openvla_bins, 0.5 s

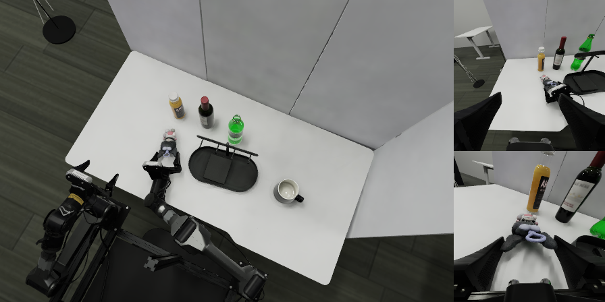R -250 17 1392, 12 -83 54, 98 1 -21, 87. L -427 67 1129, 32 -65 69, 91 42 -2, 101. Camera 1379, 0 -28 -96

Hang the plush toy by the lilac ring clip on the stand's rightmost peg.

128 128 128 128 129 127 182 128 128 128 128 128 128 255
